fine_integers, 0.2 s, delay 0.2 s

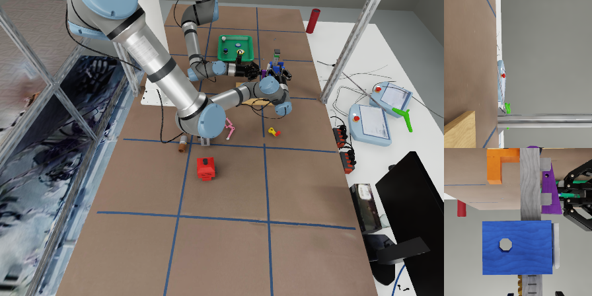R 643 -37 245, -4 100 0, -100 -4 -1, 43. L 597 92 113, 100 2 -5, 5 -4 100, 14. Camera 410 -1103 1005, -3 57 -82, 100 6 1
64277,-3713,24524,-12461,11816,12289,4271,59714,9222,11315,12647,12398,12269,1397

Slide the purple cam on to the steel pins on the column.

64280,-3714,24533,-12459,11819,12290,4295,60790,6793,11527,11848,12418,12306,12
